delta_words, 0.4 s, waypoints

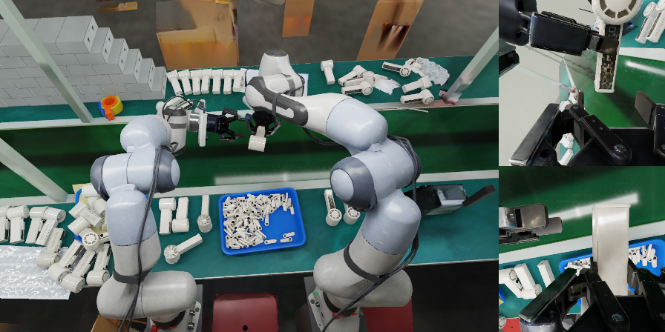R 34 936 701, -13 97 -20, 98 9 -18, 36. L -26 955 761, 99 12 -8, -14 87 -47, 66. Camera 1192, -1 86 52, 100 1 0

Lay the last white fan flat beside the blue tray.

R right 0 close 36 L right 49 down 7 near 6 tipaway 2 cw 4 tipright 2 close 1
